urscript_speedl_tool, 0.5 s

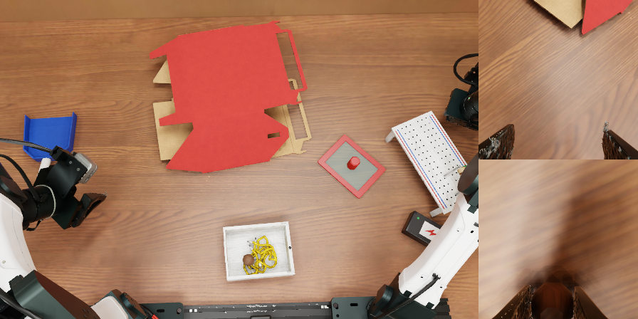R 520 893 421, 8 98 19, 92 1 -39, 23. L -295 775 213, 42 80 43, 75 -3 -66, 60. Camera 910, 0 94 33, 100 0 0

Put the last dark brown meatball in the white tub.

speedl(in_tool([-0.009, -0.039, -0.192, 0.00, -0.04, -0.08]), a=5) # right
rq_move(203) # right
speedl(in_tool([0.000, 0.000, 0.000, 0.00, 0.00, 0.00]), a=5) # left
rq_move(92) # left
